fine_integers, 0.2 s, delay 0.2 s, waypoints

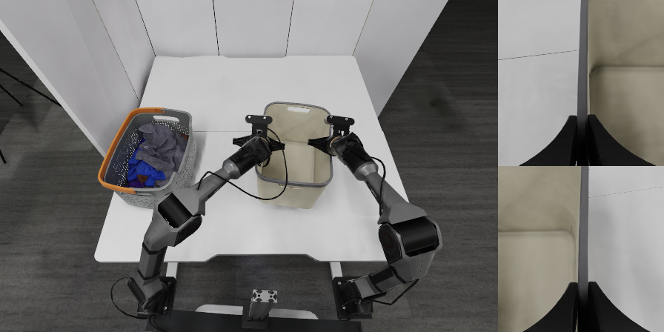R 441 -260 237, 62 -10 -78, -19 -98 -2, 6. L 455 -18 243, 70 -9 -71, -13 -99 0, 6. Camera -107 22 953, 54 0 -84, 0 -100 0
44099,-25952,23713,29042,-2793,10288,595,45508,-1832,24266,28532,-1937,11754,625

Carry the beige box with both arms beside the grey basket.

44798,-19552,23548,28812,-3049,10417,0,45721,4629,23871,28467,-2130,11801,0
